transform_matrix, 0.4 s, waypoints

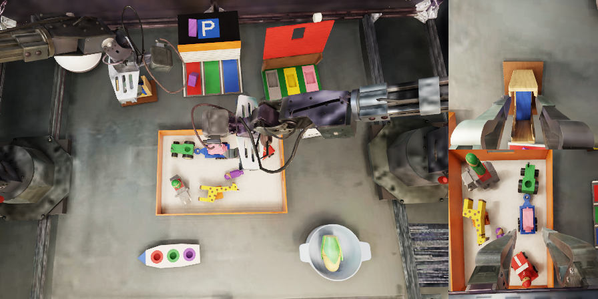R 49 -17 87, -1 51 -86, 100 1 0, 39. L 220 212 41, 0 0 -100, 99 13 0, 33. Camera -108 -17 725, 22 1 -98, -4 -100 -2
right matrix: -0.009 1.000 -0.007 0.049 0.859 0.011 0.511 -0.017 0.512 -0.002 -0.859 0.087; gripper: 0.039
left matrix: -0.125 0.992 0.004 0.220 0.992 0.126 -0.004 0.212 -0.004 0.004 -1.000 0.041; gripper: 0.033

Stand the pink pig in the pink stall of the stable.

right matrix: 0.006 1.000 0.002 0.050 0.871 -0.007 0.491 0.003 0.491 -0.001 -0.871 0.046; gripper: 0.038
left matrix: -0.127 0.992 0.005 0.220 0.992 0.127 -0.003 0.212 -0.004 0.005 -1.000 0.041
